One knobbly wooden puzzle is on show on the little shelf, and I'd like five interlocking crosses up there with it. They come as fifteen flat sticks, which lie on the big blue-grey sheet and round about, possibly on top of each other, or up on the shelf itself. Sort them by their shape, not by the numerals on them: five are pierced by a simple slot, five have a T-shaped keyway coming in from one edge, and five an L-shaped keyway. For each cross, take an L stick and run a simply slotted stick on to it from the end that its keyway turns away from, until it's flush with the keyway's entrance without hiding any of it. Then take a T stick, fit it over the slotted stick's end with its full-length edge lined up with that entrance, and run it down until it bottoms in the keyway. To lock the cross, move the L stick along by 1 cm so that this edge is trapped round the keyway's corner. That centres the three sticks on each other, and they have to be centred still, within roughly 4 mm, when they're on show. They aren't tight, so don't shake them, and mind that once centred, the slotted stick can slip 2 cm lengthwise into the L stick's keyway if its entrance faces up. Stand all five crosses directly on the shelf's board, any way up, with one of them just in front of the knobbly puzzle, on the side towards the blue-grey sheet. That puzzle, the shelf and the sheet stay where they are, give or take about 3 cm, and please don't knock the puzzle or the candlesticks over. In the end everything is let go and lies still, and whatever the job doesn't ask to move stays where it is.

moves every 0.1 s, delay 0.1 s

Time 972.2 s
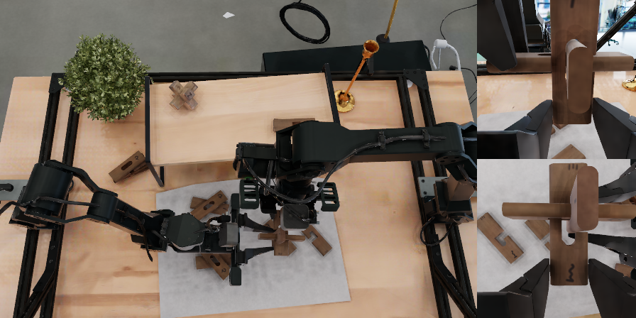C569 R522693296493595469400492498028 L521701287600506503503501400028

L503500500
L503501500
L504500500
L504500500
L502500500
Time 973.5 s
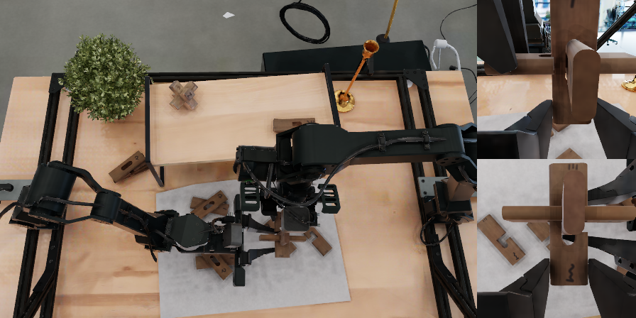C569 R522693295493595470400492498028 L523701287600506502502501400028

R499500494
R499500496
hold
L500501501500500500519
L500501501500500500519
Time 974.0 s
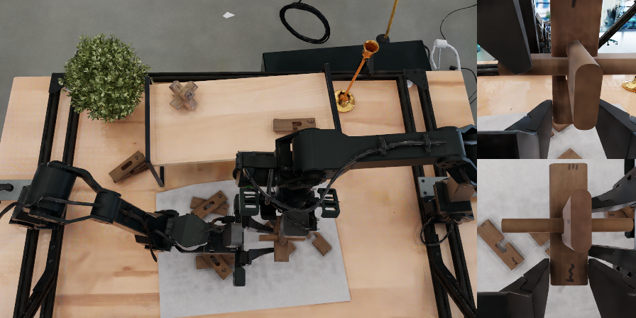C569 R522693294493595470400492498028 L523701287600506502502501400029

L500500500500500500516
hold
hold
hold
hold
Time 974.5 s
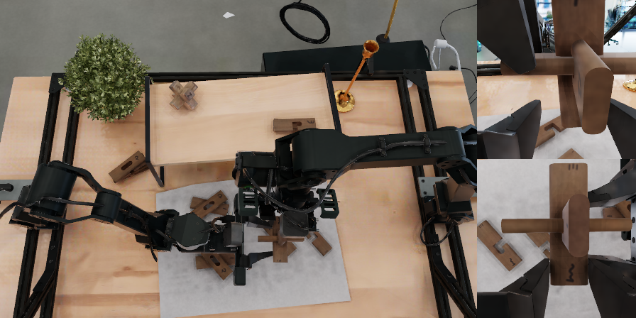C569 R521693293492595469400491498028 L523701287600506502502501400045

L494500500
L488500500
L485500501
L485499500
L485500500
L485500500
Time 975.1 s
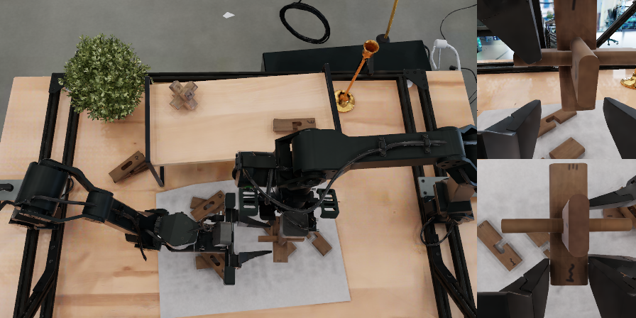C569 R521693293492595469400491498028 L517701287600506503502502400045

L484500500
L484499500
L489500500
R498498502499504498490 L489502500500501502500
R495497504497508495490 L487503500501501503500
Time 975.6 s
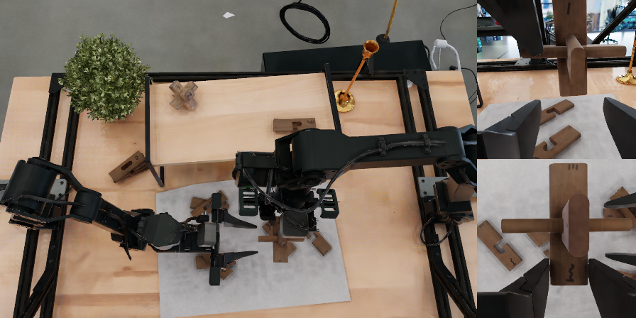C569 R521693293493595469400492499028 L511700287600506502502502400045

R494496505496510494490 L485504499501501503500
R496498503497507496490 L490503499
R496498502497507497490 L490503500501501504500
R496497503496510497490 L487503499502502506500
R495496503495512497490 L485504498502503508500
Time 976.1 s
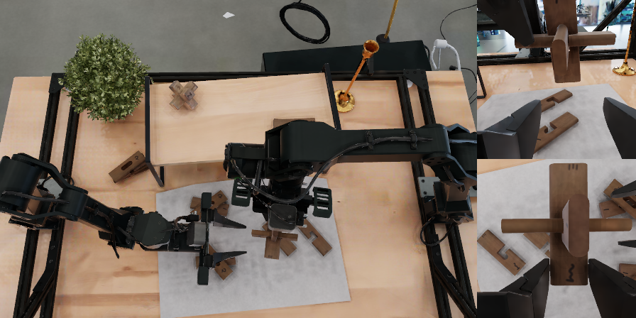C569 R519692295495594466401500513028 L505701287599512501501503400045

R497498502497508498490 L491503500501501505500
R496498502496509499490 L491503500501501506500
R494497503495512499490 L487503499502502508500
R494497504495512498490 L488503499502502508500
R494496504495512499490 L488504499503502508500
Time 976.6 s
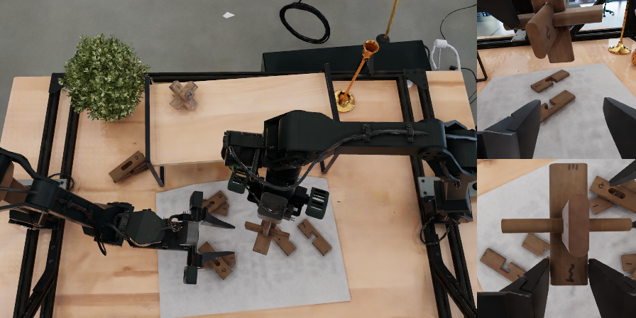C569 R517691296492591460405506532028 L499703286597524499498505400045

R492495505494513499490 L486504499503502508500
R494497504495512499490 L488504499503502507500
R493496505495512500490 L488504499503503507500
R491495505494514500490 L486503499504503508500
R493495504495512500490 L488504500504502507500
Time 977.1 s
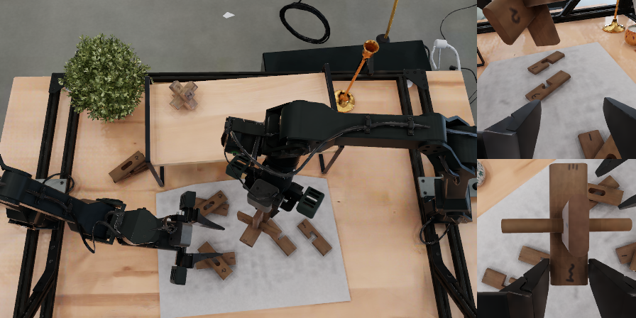C569 R513689299484588455414511550028 L493704286593536496493508401045

R493496505496512502490 L489503500504502507500
R491496506496514504490 L487503500504503508500
R492496505497512503490 L489503499503503507500
R493496505497513503490 L489503499504503507500
R491495506497514504490 L487502499505503507500
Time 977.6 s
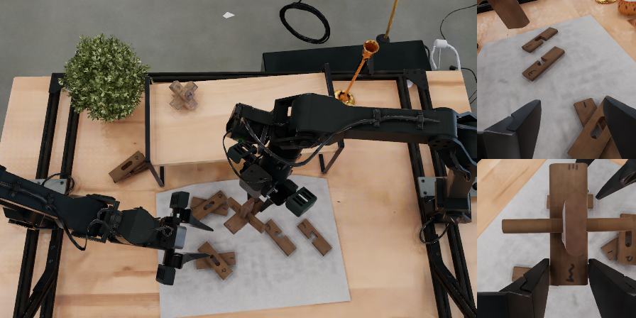C569 R509688301471584454428513568028 L487706285587548495487513402045

R492496505498512503490 L489502499504503506500
R492496506498513503490 L489503499503503507500
R491495507498515504490 L488502499503504508500
R493496506498512504490 L489502499503503506500
R492496507499512504490 L488502499504503507500
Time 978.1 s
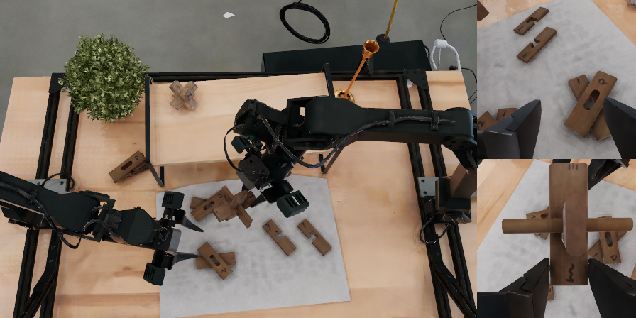C569 R505686304456580460445512583028 L481707285580559494480517403045

R491496507499514505490 L487502499504503508500
R492496506499512504490 L490502499503503506500
R492496506499513504490 L489502499503503506500
R491495508499515504490 L487502499504504508500
R492496506499512504490 L489502500503503506500
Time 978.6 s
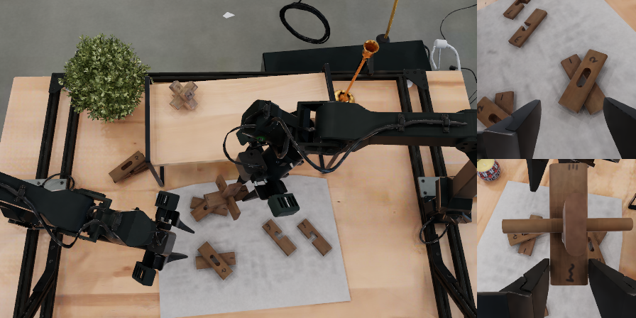C569 R501685307443577470464510593028 L476708284572569494473519406045

R491496507499512504490 L489502500503503506500
R490497508500514505490 L487502499503504508500
R492497506500512504490 L490502498503504507500
R492497507500513504490 L489502499503504507500
R490495508500515505490 L487502499503504508500
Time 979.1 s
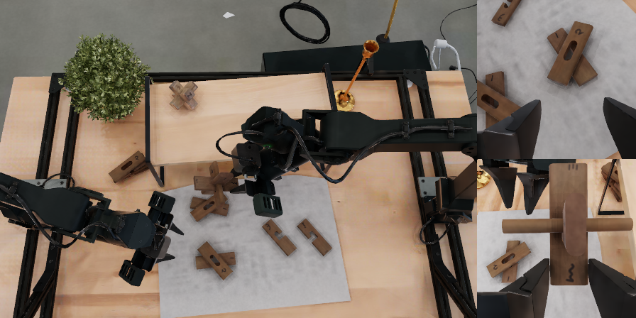C569 R496684310433572483485509598028 L470709284563578493465520408045

R492496507500512504490 L490502499503503506500
R492496507501512504490 L489502499503503506500
R491496508501515505490 L487501499503504508500
R493498507501512504490 L490501500502504506500
R492498508501513504490 L490502500503504506500
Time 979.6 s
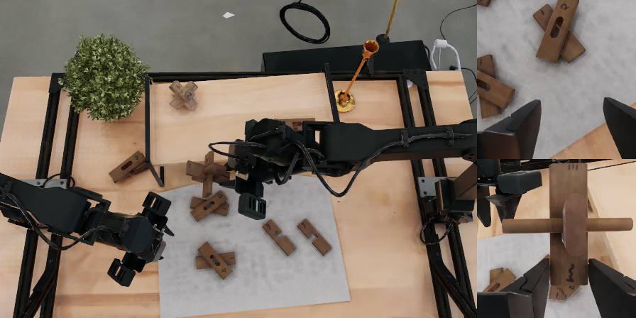C569 R492682314426567501508507599028 L464710284552585493457519412045

R490498509502515504490 L487503499503504508500
R492498506501512504490 L489502499502503507500
R492497507501512504490 L489502500502504507500
R491499509502516504490 L487502499503505509500
R493498507502512504490 L490502499503503507500
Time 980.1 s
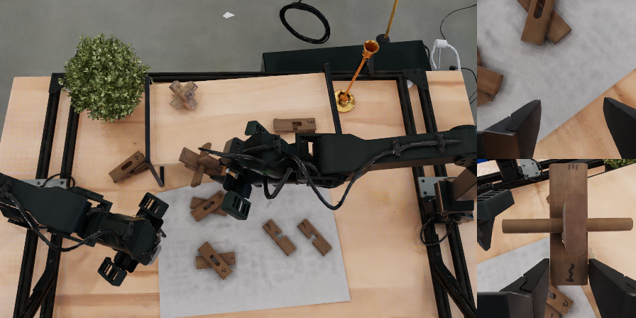C569 R488682317424562519529505596028 L459711283541591494450517415045

R493497507502512504490 L490502499503503507500
R491498509503516504490 L488502500503504508500
R489498511504520505490 L485502500503505510500
R489498511504520506490 L485502499503506511500
R490500511504519505490 L485503499503506511500
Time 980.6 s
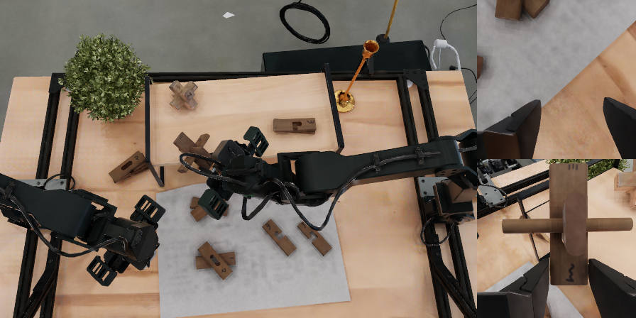C569 R483681321428554544554503584028 L452711283527596496442512420045

R491500510504518504490 L486502500503505510500
R494499506503512503490 L490501499502504506500
R495499505503511502490 L492501499502503506500
R494500506503512502490 L491502499502503507500
R495500506503513502490 L491501500502504507500
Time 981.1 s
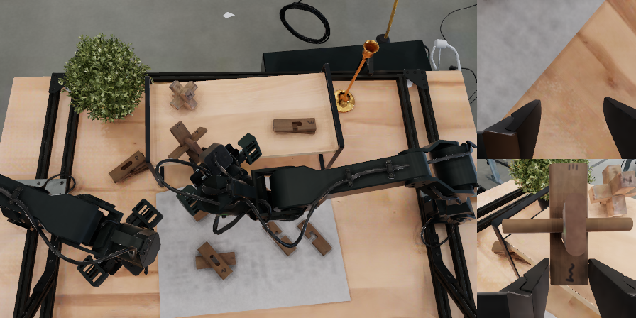C569 R479682325439547564573501569028 L447712282512599498435506425045

R496501506503511502490 L491501500502504506500
R496501505503509502490 L492501499501503505500
R496501505502508502490 L493501499501502504500
R496501504502507501490 L494501500501502504500
R497500504502507501490 L494501500501502504500
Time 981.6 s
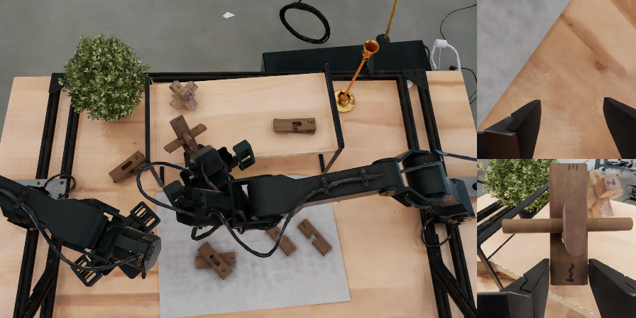C569 R477683328450542575583501555028 L443713282503600499430502428045

R498499502502504501490 L496500500
R498500502501503501490 L497500500
R497501502 L497500499500501500500
R497501503501503501490 L496501499
R497502503501503500490 L496501500500502501500
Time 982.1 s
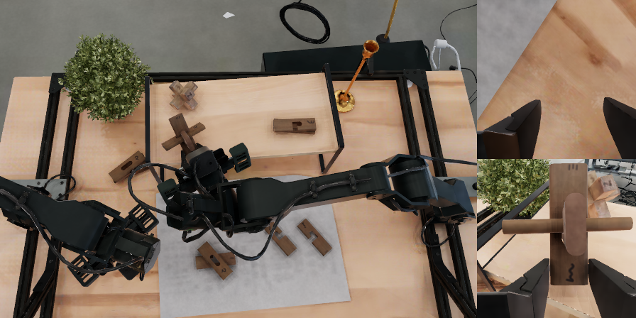C569 R475684329454540579587500550028 L441713282500600500429500430045

R497501504501503500490 L497501500
R497502503501502500490 L497500500
R497501503501503501490 L496500500
R497502503501503501490 L496501500500501501500
R497501504 L496501500
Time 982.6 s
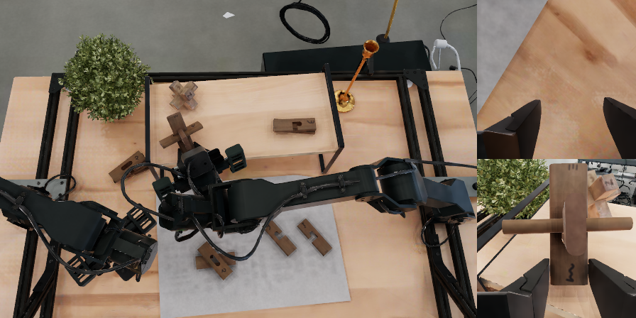C569 R474685330458538582589500546028 L440713282499600500428500431045

R498500502500502500490 L497501500500501501500
hold
hold
hold
hold
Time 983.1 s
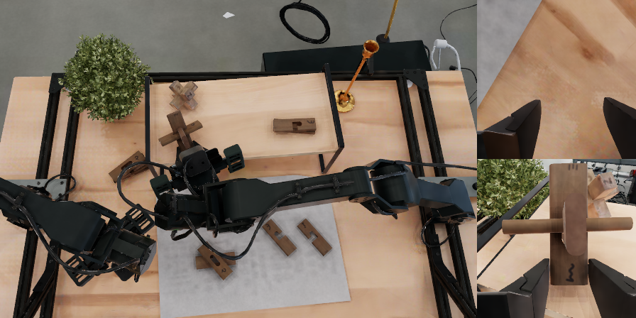C569 R473685331460538583590500544028 L439713282499600500427499431045

hold
hold
R501502500
R501504502500500501490
R501504501
R500503501
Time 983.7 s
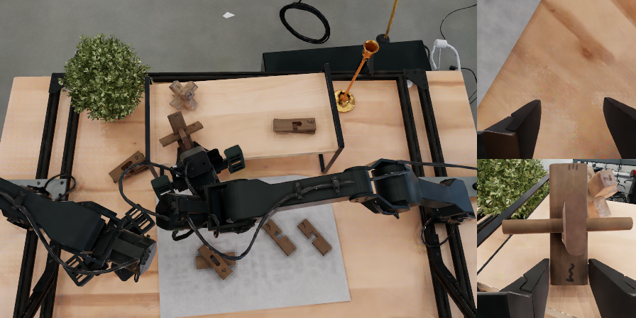C569 R473686331459538583590500544028 L439713282499600500427499431045

R500503500
R501504500
R501505500
R500505500
R500504500
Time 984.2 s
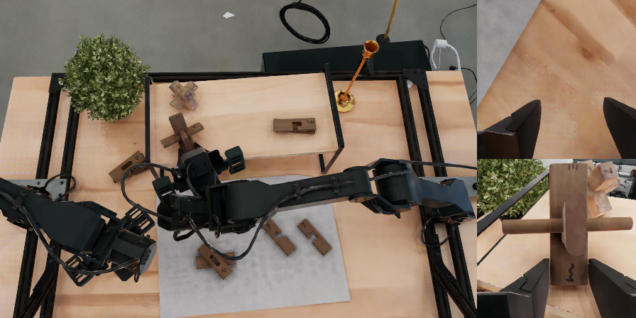C569 R474688331459538583590500544028 L439713282499600500427499431045

R500504500
R500505500
R500505500
R500506500
R500500500
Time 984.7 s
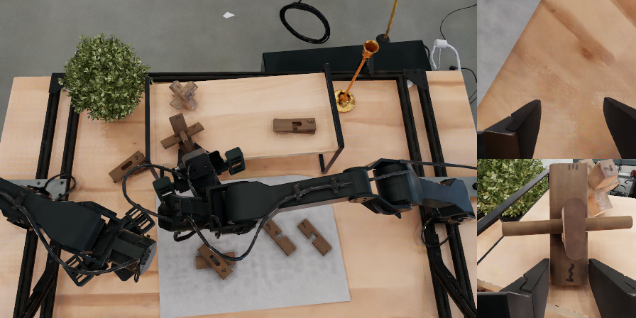C569 R474689331459537584590502543028 L439713282499600500427499431045

R500500500500500500490
hold
R500502500
hold
hold
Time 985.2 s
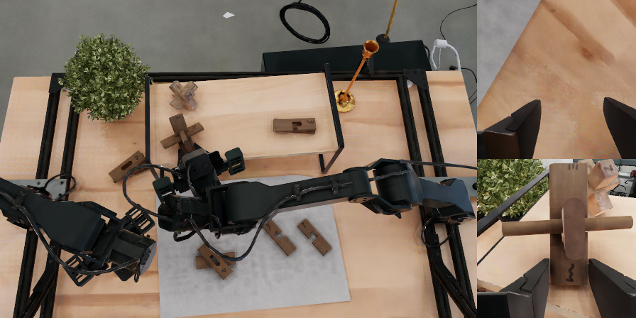C569 R473689331459537584590502543028 L439713282499600500427499431045

R500502500500500500516
R500501500500500500516
R500501500500500500514
hold
hold
hold
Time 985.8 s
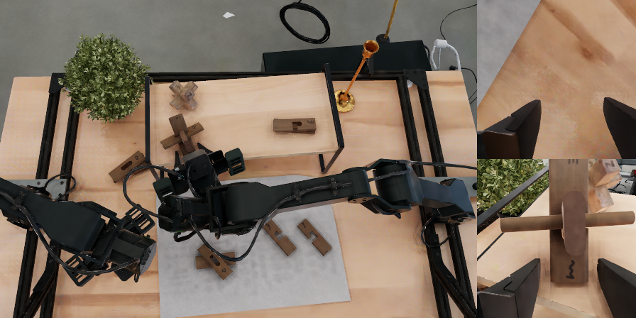C569 R473690331459537583590501544042 L439713282499600500427499431045

hold
R502497495 L502499500
R505495490 L504499500
R504496490 L504500500500499500500
R504495491 L503500500
R505493491 L502500500
R506492489 L503499500
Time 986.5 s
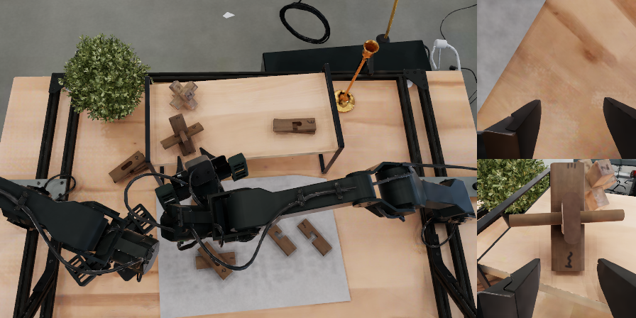C569 R475688327459537583590501544042 L440713282498600500427499431045

R505492487 L503499500
R505493488 L503500500
R505493488 L502500500
R505493490 L502500500500499500500
R509494494500498497500 L504499500
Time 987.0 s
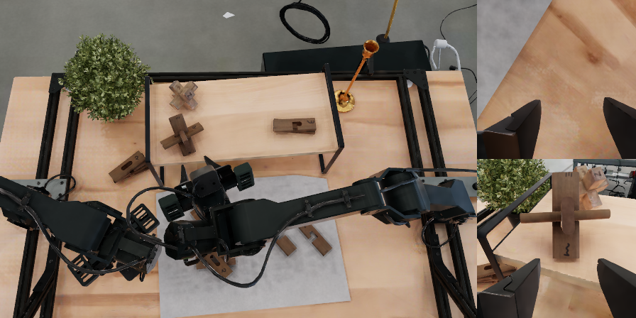C569 R478684321459537583590501544042 L441713282498600500428499431045

R512495498500496494500 L505499500
R514496499500496492500 L506500499500499500500
R512496499500496493500 L504500500
R513497500499494490500 L507500500
R513498500499492487500 L510500500500499500500
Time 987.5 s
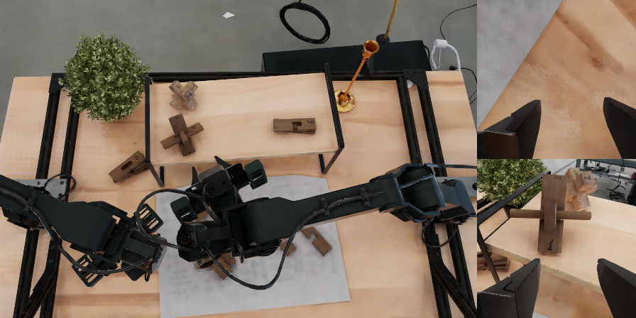C569 R484681320458541581587492549042 L444713282498600500429499430045

R509499500499494490500 L508499500
R510499502499494490500 L509499500
R513500502499493487500 L512500499
R510499502499494490500 L509500500
R510500501499494490500 L510500500
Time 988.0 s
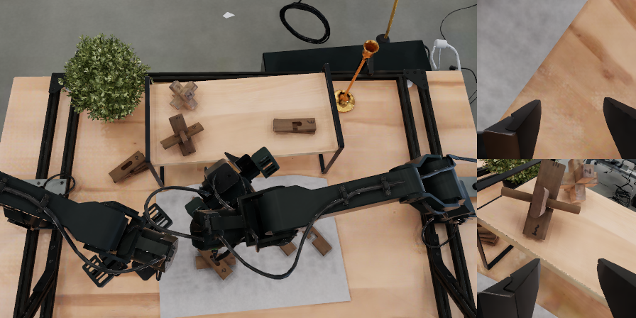C569 R490680321458551575577476559042 L448713282498600500430498429045

R512500502498493488500 L513500500
R511500502498493489500 L512500500
R511501503499493490500 L511501500
R513501503498493489500 L513501500
R511500503498493490500 L511501500
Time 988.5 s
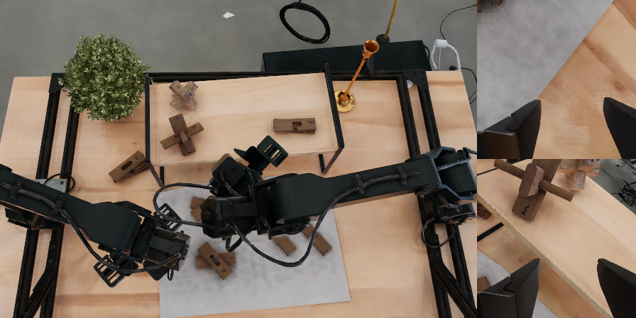C569 R495680322460560569565465568042 L454714282498600500430498429045

R511500503498493490500 L511500500
R513501504498493489500 L513501500
R512501504498493489500 L513501500
R513501504498493490500 L511501500
R513501504498492490500 L512501500
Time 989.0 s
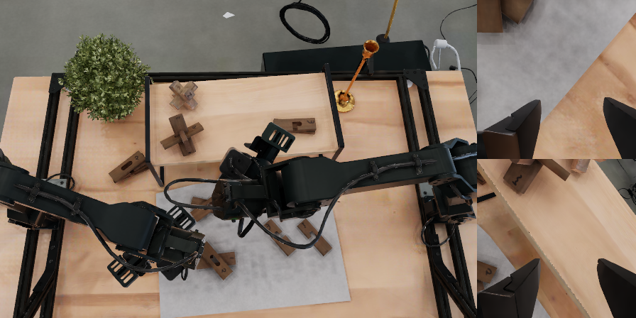C569 R501680325464569563549457576042 L460714282498600500430498429045

R513501504498492490500 L512501500
R513502505497492490500 L512501500
R514502505496493490500 L512501500
R514502505497492490500 L512501500
R514502505497492490500 L512501500
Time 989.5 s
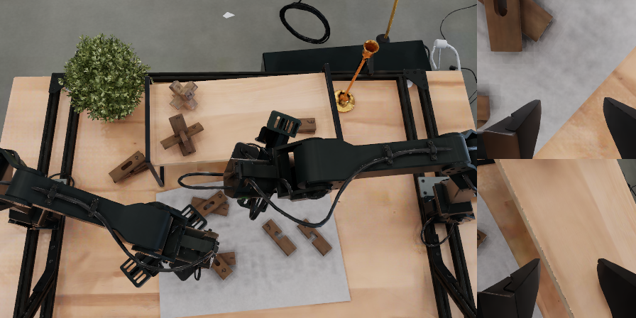C569 R508680327469578555531454583042 L466715282498600500430498429045

R514502506496492490500 L512502500501501500500
R514501506496493491500 L511502500
R509501503498495494500 L507501500
R509501503497495495500 L508500499
R511502505496494493500 L509501500
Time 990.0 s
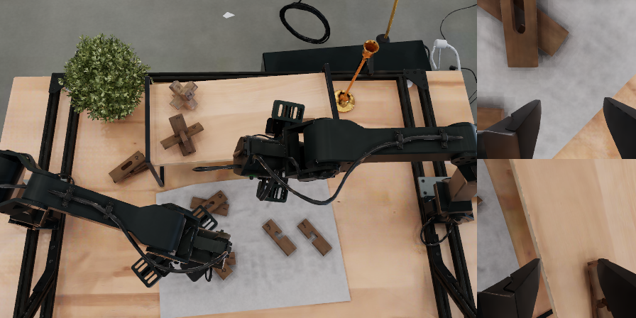C569 R514680330474584547514455588042 L471716282498600501429499430045

R514501507495492492500 L511502500
R510501504497494494500 L507501500
R510501504497495495500 L507501500500501500500
R512502505496494494500 L508501500
R514502506494493493500 L509501500
